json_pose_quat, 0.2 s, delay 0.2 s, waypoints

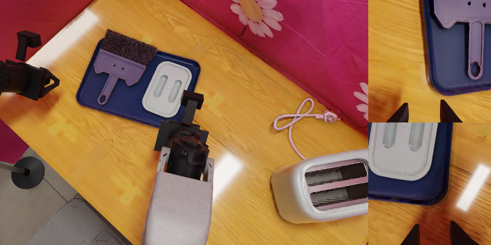R 557 9 101, 30 39 -87, 51 -84 -19, 25. L 438 320 108, 47 -3 -88, 33 -92 20, 26. Camera 430 -125 819, 20 18 -96, 67 -74 0
{"right": {"position": [0.557, 0.009, 0.101], "rotation": [0.155, -0.937, -0.240, -0.202], "gripper": 0.025}, "left": {"position": [0.438, 0.320, 0.108], "rotation": [0.060, 0.952, 0.185, 0.235], "gripper": 0.026}}

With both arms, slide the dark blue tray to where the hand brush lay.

{"done": true}
